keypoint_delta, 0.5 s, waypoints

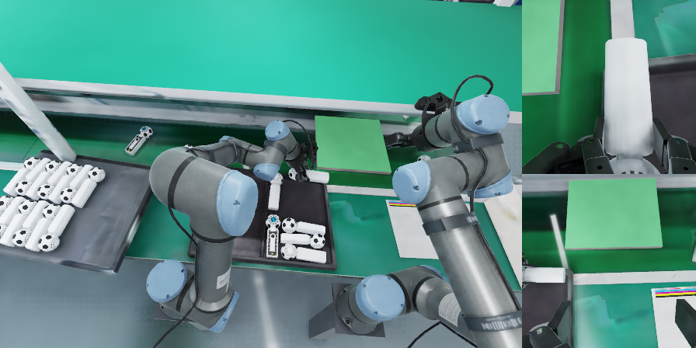R 438 621 534, 3 88 48, 100 1 -8, 87. L 209 934 648, 48 88 4, -11 10 -99, 42. Camera 1039, 2 82 57, 100 -2 0

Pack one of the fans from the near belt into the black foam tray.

R500500500496500500504500500 L495510504499498527491508447
